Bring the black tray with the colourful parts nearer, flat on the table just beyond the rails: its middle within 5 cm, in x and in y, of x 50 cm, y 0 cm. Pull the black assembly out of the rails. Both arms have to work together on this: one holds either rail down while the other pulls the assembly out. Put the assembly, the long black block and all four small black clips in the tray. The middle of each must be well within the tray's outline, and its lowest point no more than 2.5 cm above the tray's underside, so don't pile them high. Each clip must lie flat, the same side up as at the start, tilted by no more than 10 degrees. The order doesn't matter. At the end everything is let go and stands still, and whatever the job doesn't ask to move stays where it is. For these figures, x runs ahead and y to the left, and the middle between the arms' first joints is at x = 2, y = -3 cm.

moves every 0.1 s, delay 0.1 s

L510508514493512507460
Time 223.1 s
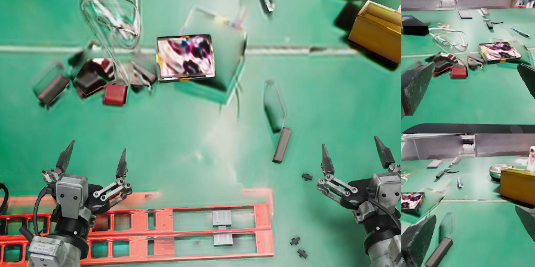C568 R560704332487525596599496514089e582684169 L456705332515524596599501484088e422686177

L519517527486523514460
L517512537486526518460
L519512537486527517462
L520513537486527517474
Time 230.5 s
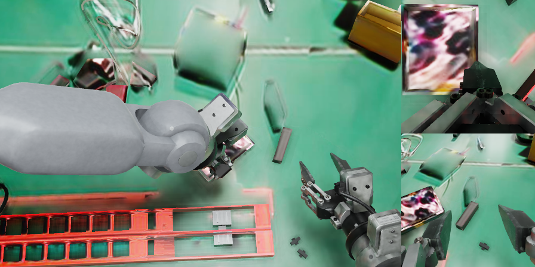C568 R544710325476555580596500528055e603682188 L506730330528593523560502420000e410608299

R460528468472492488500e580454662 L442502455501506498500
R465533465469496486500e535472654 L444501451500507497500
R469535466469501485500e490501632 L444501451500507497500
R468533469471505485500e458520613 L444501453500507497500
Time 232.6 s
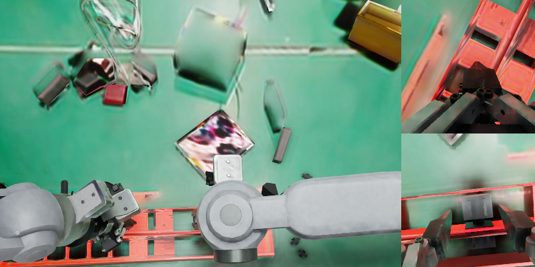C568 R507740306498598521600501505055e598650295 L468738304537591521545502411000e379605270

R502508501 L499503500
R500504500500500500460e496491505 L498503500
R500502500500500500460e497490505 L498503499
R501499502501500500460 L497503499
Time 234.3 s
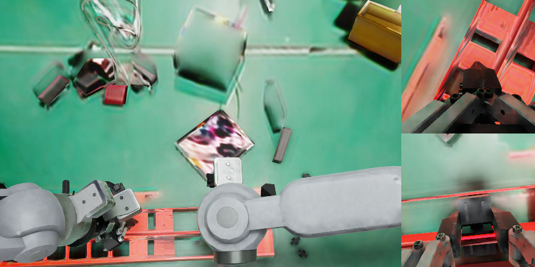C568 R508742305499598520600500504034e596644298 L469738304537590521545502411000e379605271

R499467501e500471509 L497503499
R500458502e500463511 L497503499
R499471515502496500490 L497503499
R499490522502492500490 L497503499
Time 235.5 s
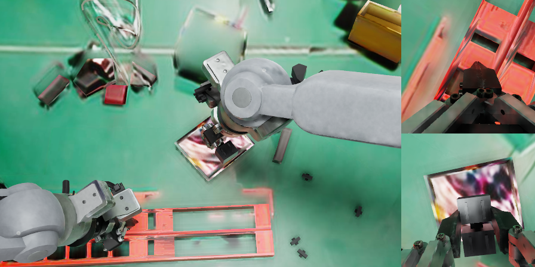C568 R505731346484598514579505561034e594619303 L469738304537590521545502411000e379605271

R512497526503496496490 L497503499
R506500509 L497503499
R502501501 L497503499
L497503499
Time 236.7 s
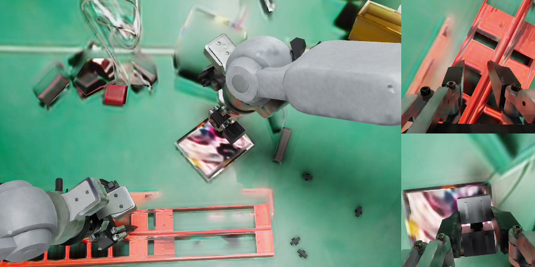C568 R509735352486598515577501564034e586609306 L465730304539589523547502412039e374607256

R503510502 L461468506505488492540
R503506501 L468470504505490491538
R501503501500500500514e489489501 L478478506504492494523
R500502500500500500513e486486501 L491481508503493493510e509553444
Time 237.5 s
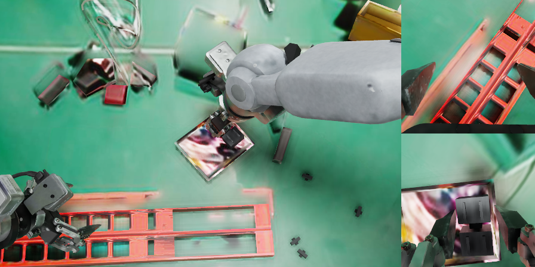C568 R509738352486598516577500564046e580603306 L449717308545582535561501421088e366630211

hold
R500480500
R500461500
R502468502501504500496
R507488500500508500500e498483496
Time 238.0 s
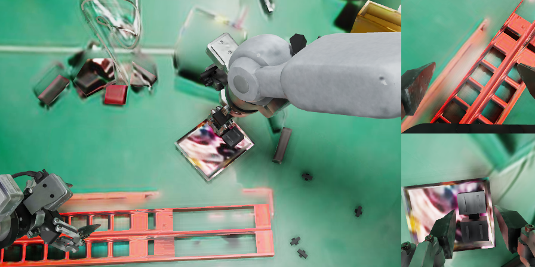C568 R510728353487598517578500562045e582598305 L449717308545582535561501421088e366630211

R518500494499518500500e504489496
R529501494500526499500
R533502490500530500500
R534502489500532500500
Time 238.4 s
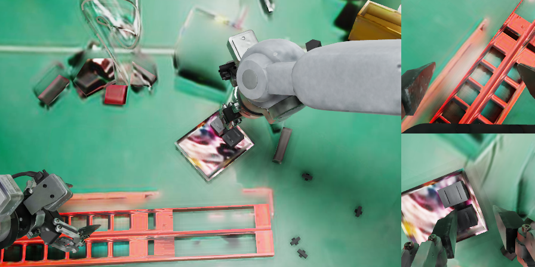C568 R520728350493598520595500531043e587597303 L449717307545582535561501421088e366630211

R535505488499533500500e537526493
R534508489499533500500e542538492
R526516487499531502500
R522518488499526502500
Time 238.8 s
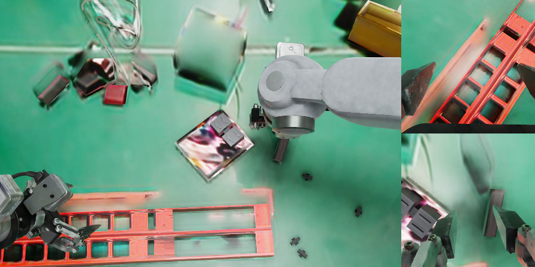C568 R534731347504598522599499483043e599606299 L449717307545582535561501421088e366630211

R516515491499518501500e523537492
R509511493499512501500e517531493
R500505496499505502500
R499502499
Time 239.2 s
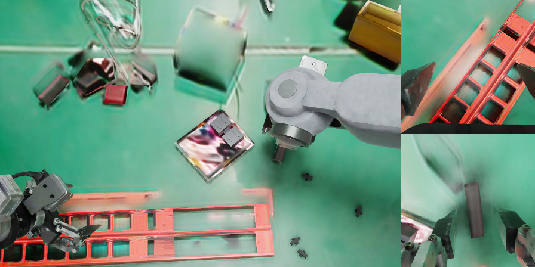C568 R539736344508598519594500465043e605616297 L449717307545582535561501421088e366630211

hold
hold
hold
R499507500
R499514500500499500500
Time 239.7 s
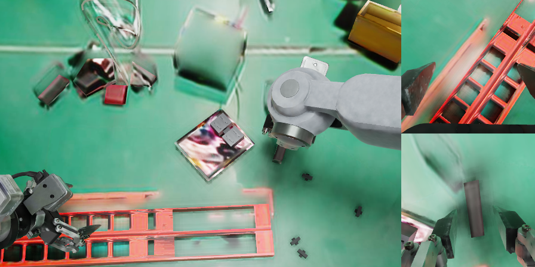C568 R539736344507598520594501465043e606619296 L449717307545582535561501421088e366630211

R500515498e505526496
R500513498e508530494
R498510497
R499507498
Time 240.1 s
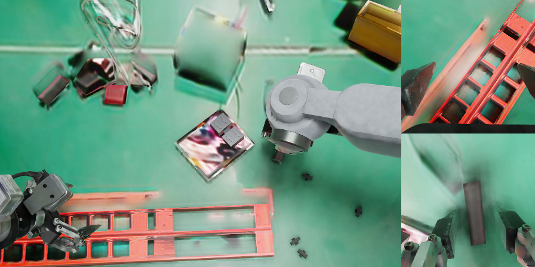C568 R539741344507598519594500466043e607625295 L449717307545582535561501421088e366630211

R500503500500500500460e504512496
R500501500500500500460e504511496
R498501499500500501468
R499500500500500500483
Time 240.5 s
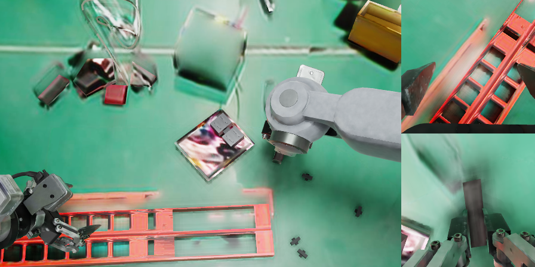C568 R539742344507598520594500466018e608628294 L449717307545582535561501421088e366630211

R499500500500500500483
R499500500500500500483
R499480499
R499460499
R497460503e512497492
R497472503e510506492
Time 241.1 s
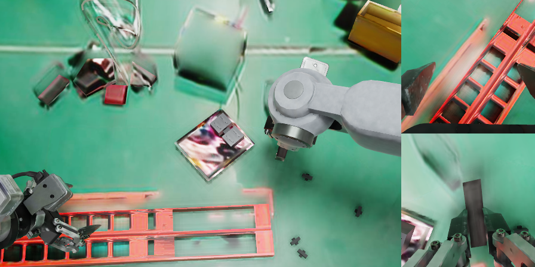C568 R540731345508598520594499466018e610626293 L449717307545582535561501421088e366630211

R497489499
R497496499
R499500498
R499500498
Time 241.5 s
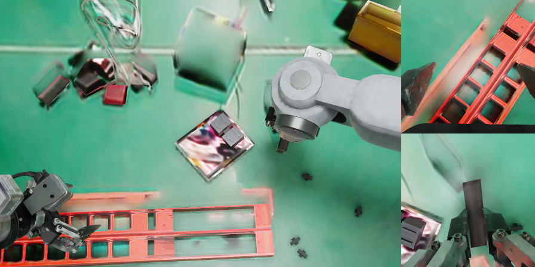C568 R539728344507598520594500466018e611627292 L449717307545582535561501421088e366630211

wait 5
R483499499500485500490
R465499498500470500490
R455498497500465500490
R456498497500465500490e483505510
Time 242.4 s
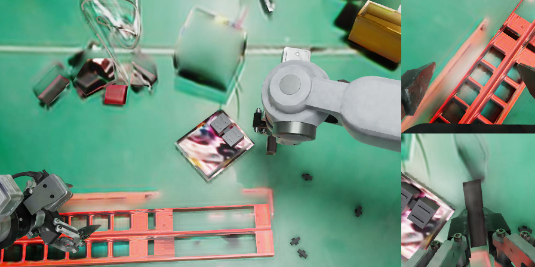C568 R527728343499598520600501500018e608626295 L449717307545582535561501421088e366630211

R458498499501465500490e482504510
R457498498500466501490
R461498498500468500490
R465498500500472499490
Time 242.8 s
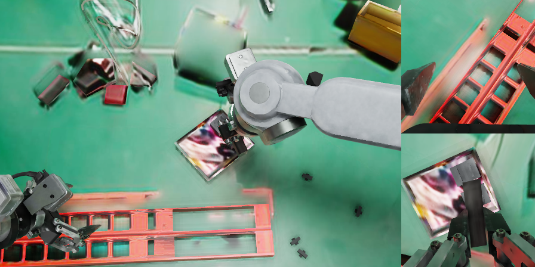C568 R510727342488598518587501549018e600623300 L449717307545582535561501421088e366630211

R477499501500481499490e462443516
R493497508503487497490
R501512508502495498490
R501526502e483497505
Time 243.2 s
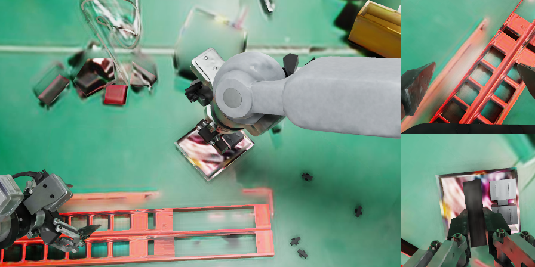C568 R503728343485598516575501566018e590611304 L449717307545582535561501421088e366630211

R502529499e481496505
R505523501
R503514504
R501510501e486491503
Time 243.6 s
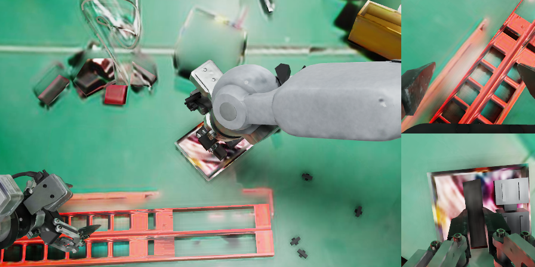C568 R503737342486598515576501565018e585611306 L449717307545582535561501421088e366630211

R500505501e487488502
R503500503
R502500503501500499514
R500500502501500499510
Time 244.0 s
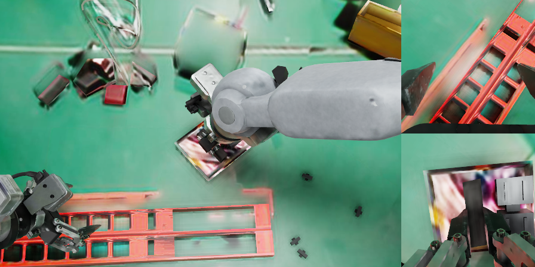C568 R503738342486598515576501566018e582609307 L449717307545582535561501421088e366630211

R500500501500500500508
Re494493500
R501500502e494493500
R502500503
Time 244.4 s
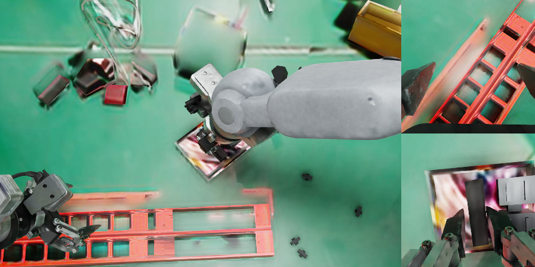C568 R503738342486598515576501566026e581607307 L449717307545582535561501421088e366630211

R501500502
R501500502
R500500502
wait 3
R500481501
R500461501
R506469500501504500509
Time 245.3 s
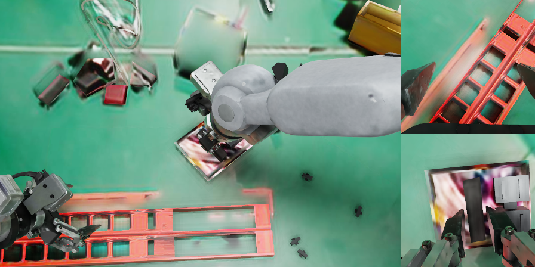C568 R504732342486598515576501565026e582604306 L449717307545582535561501421088e366630211

R513488498501508500509e505481494
R531500488500517500506e516487492
R547500486500526499500
R555503481499530499500
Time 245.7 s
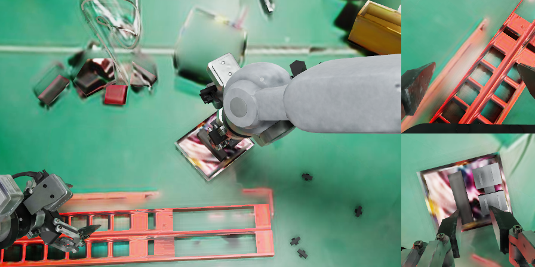C568 R514728340490598519590500544034e589598302 L449717307545582535561501421088e366630211

R556503480499532500500
R557508478499532500500e555526479
R557512479500532500500e557537476
R545520478499529502500
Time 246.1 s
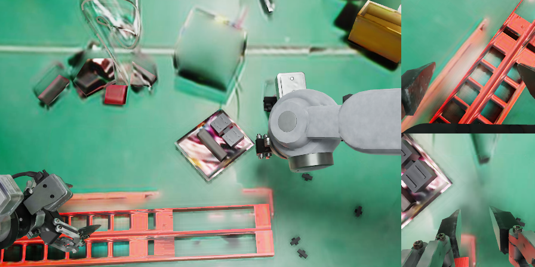C568 R538731333501597522600499497034e605603295 L449717307545582535561501421088e366630211

R540523480498525501500
R529518486498517500500e527531483
R520513489499511500500e524531483
R505507494500506502500
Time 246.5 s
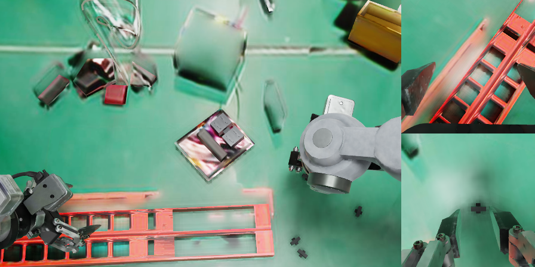C568 R550738328507598520596500471034e616613288 L449717307545582535561501421088e366630211

R500503496
hold
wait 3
R499507501500504500500
R499514502500508500500
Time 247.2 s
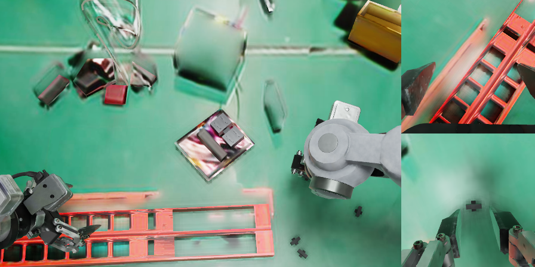C568 R550739327507598521594501467034e619618286 L449717307545582535561501421088e366630211

R500514501499505500500e501523499
R500509500e505523495
R500505499
R500502499
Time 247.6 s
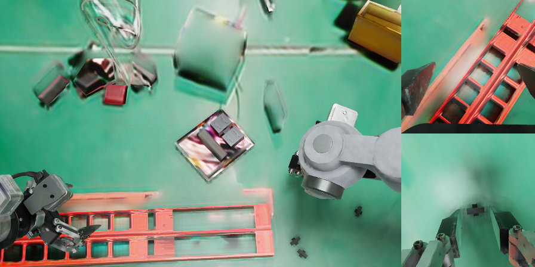C568 R550743327507598519593501463034e619623286 L449717307545582535561501421088e366630211

R501500501500500500466
R501500501500500500466
R501500501500500500476
R501500501500500500483
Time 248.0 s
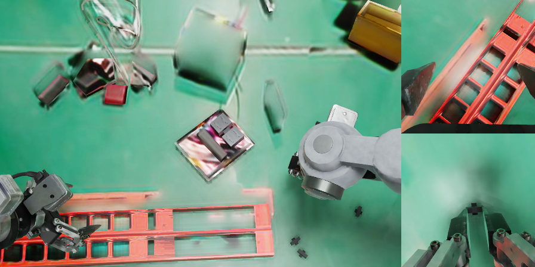C568 R550743327507598519593501463018e619624286 L449717307545582535561501421088e366630211

R501500501500500500483
R500500501500500499483
R498481501
R495462501500498500490
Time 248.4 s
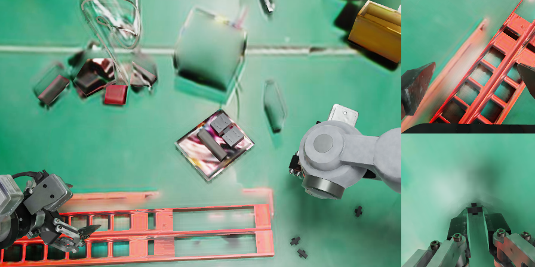C568 R551742327509598518593499462018e619624286 L449717307545582535561501421088e366630211

R470465509501485501490e498499502
R450478514501475501490e483510514
R433491513500468501490
R429496517500465501490
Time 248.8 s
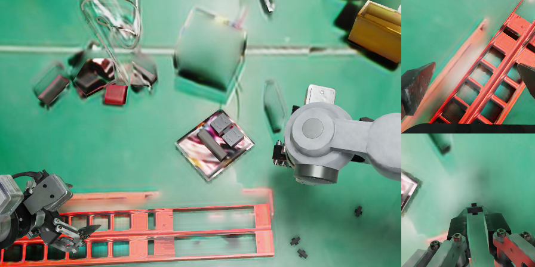C568 R534731332501598521600500494018e613624291 L449717307545582535561501421088e366630211

R427497518500464500490e455509528
R428496520501464500490e452509526
R430498516500467501490
R437498516500469500490
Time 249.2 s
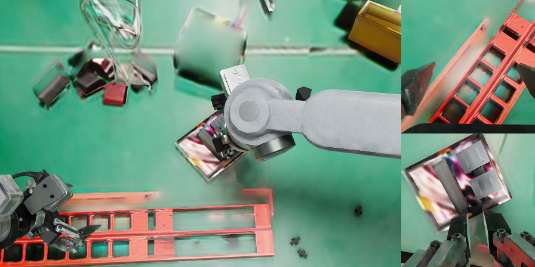C568 R506730339490598518589501546018e596624301 L449717307545582535561501421088e366630211

R456498513501479500490
R473498509501488500490e462464512
R491500505501494498490e477470507
R502498508502498497490
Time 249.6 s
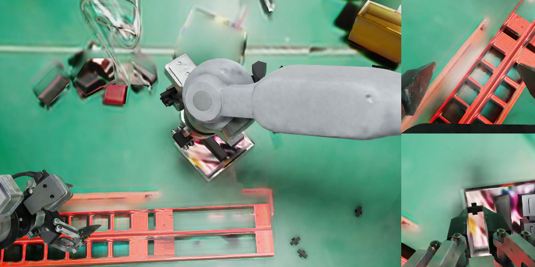C568 R492730343486598516577501564018e583619307 L449717307545582535561501421088e366630211

R502500502
hold
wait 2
R501512499
R502522498
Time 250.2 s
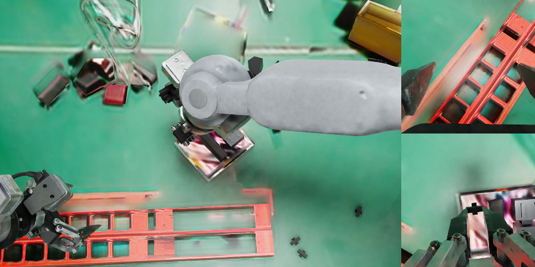C568 R493730344486598516576500564018e581617308 L449717307545582535561501421088e366630211

R502525497e490500502
R501521498e486493503
R502512501
R502508502
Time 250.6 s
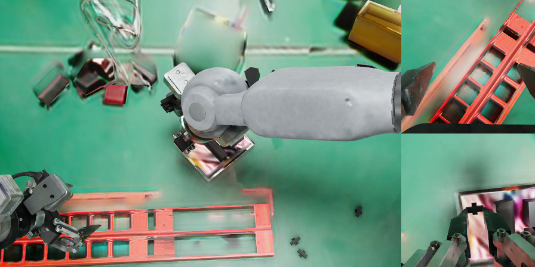C568 R493739343486598515577501564018e578617308 L449717307545582535561501421088e366630211

R500504501
R500502500e495493501
R500501500500499500514e493489501
R500500500500499500508
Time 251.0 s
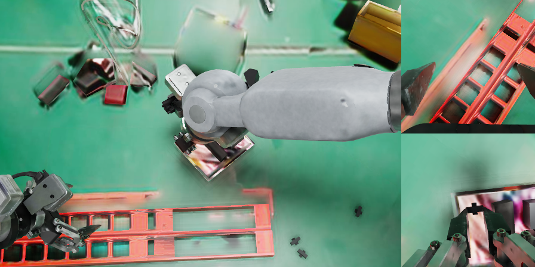C568 R493740343486598515576501565019e577616309 L449717307545582535561501421088e366630211

R501500501501500500506
hold
Re497496500
Re497496500
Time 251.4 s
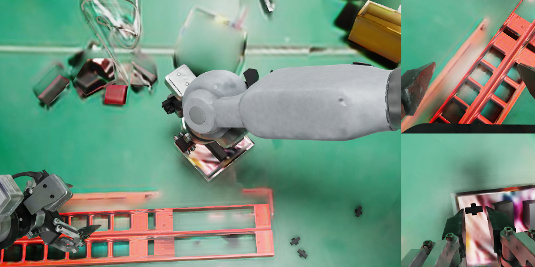C568 R493740343486598516576500565025e576615309 L449717307545582535561501421088e366630211

hold
R499500498
R499500498
hold
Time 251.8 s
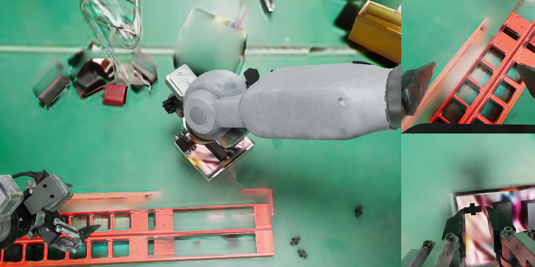C568 R493740343486598516576500565025e576613309 L449717307545582535561501421088e366630211

hold
R499480499
R500459500
R505467498501500500510
R511487493501501500510
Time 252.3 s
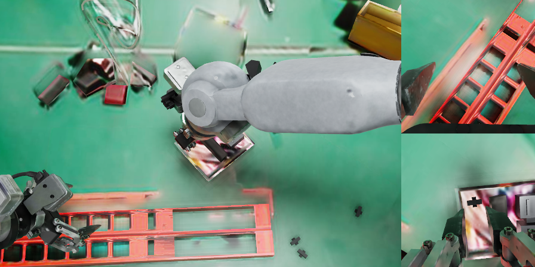C568 R494729343487598517576500565028e579607307 L449717307545582535561501421088e366630211

R527500474499502500507e520484493
R540501465499503500500e530480489
R550501458500503499500
R551501454500504500500
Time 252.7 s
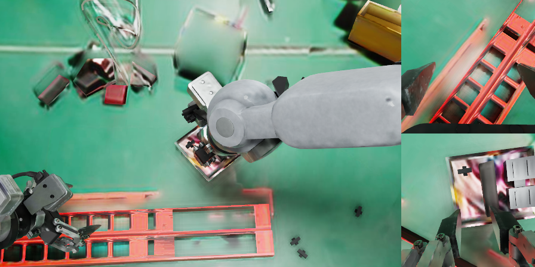C568 R507730330487598517579500561034e589602303 L449717307545582535561501421088e366630211

R550501451499504500500
R550502452499504500500
R549506453499503500500
R549510453498504500500
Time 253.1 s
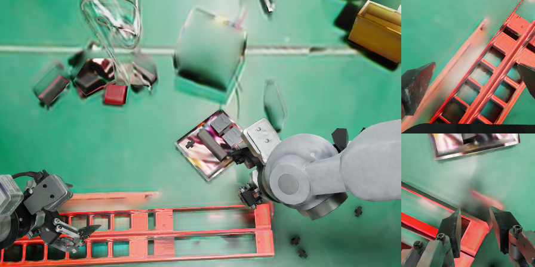C568 R526731312488598518582500557034e606601294 L449717307545582535561501421088e366630211

R543516458498504500500
R538521463499503500500e535520476
R526518472e526519482
R517513479498502500500
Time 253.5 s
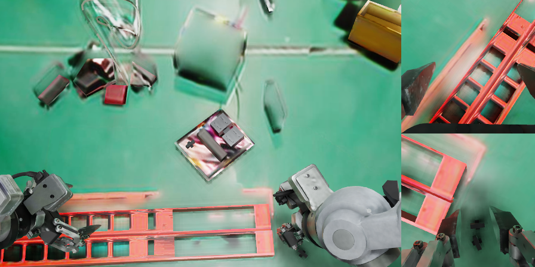C568 R540737297489598518584500554034e618605285 L449717307545582535561501421088e366630211

R507505492
R503502496
hold
hold
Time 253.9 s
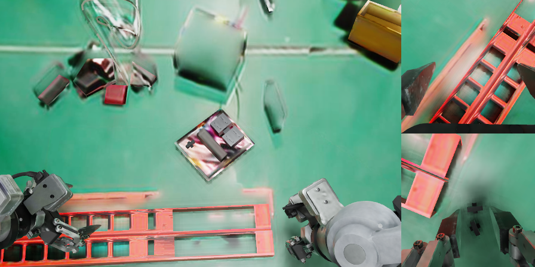C568 R542738295489598518585500553034e621607283 L449717307545582535561501421088e366630211

R501508499500499500500
R501516499500497500500
R502515499
R502510500
R501505500
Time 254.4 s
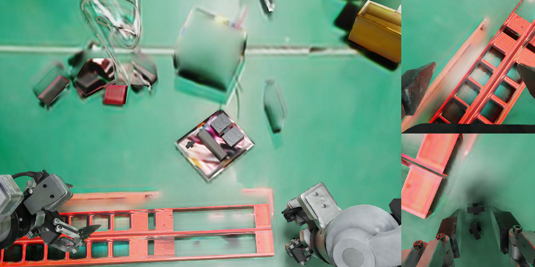C568 R542743295488598517583500555034e620609284 L449717307545582535561501421088e366630211

R501502500
R500501501500500500466
R500501501500500500466
R500500501500500500476
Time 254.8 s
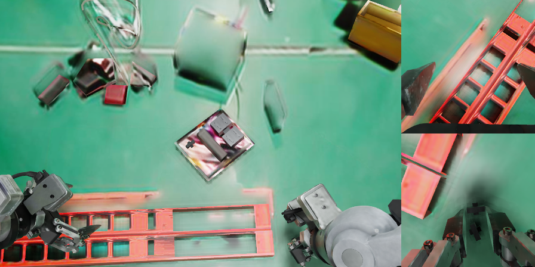C568 R542744295488598517583500555018e620609284 L449717307545582535561501421088e366630211

R500500501500500500483
R500500501500500500483
R500500501500500500483
R499483502
R498465503
R482465517501498501490e501485497
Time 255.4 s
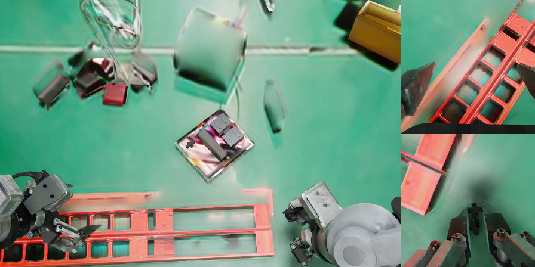C568 R543738294489598516583501555018e619607285 L449717307545582535561501421088e366630211

R469476529502497501490e485492513
R458487541502497501490
R452494545501496500490
R449497549502496500490
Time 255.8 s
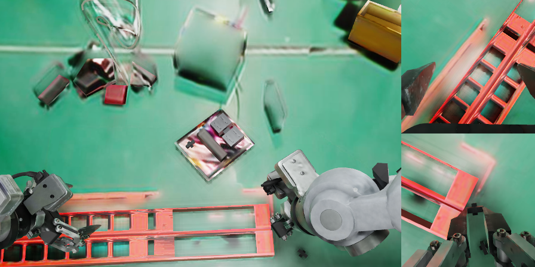C568 R529731308488598515581501559018e611604291 L449717307545582535561501421088e366630211

R448497548502497500490
R448498547501497500490
R448497548501496501490
R454497544501497501490
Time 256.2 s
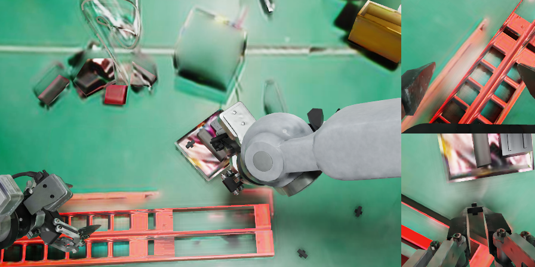C568 R509731327487598515578501563018e593604302 L449717307545582535561501421088e366630211

R459498539501498500490e456498513
R470499527e464495509
R482499519
R494500509
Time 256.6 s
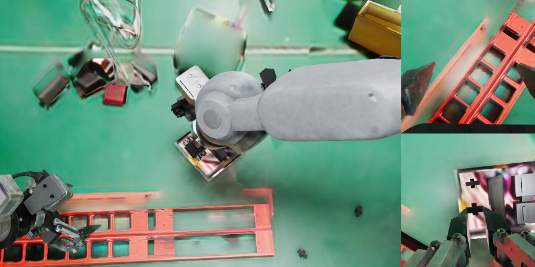C568 R497730338486598516576500564018e580604307 L449717307545582535561501421088e366630211

R498500503
hold
hold
R500512500
R500522500
